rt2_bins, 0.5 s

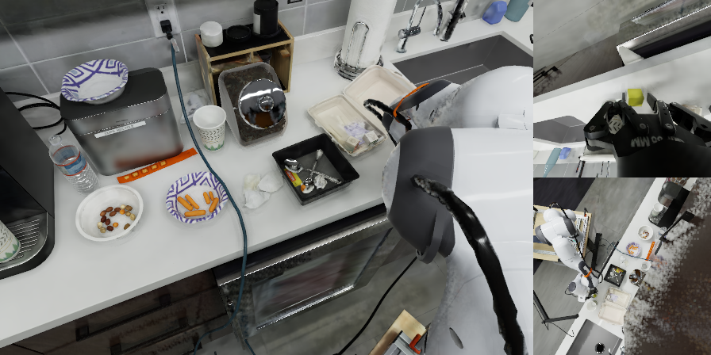R 308 -584 22, 29 -27 -92, 68 73 0, 53. Camera 166 107 758, 42 -41 -81, -69 -72 0

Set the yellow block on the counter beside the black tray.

0 128 128 128 128 128 128 104
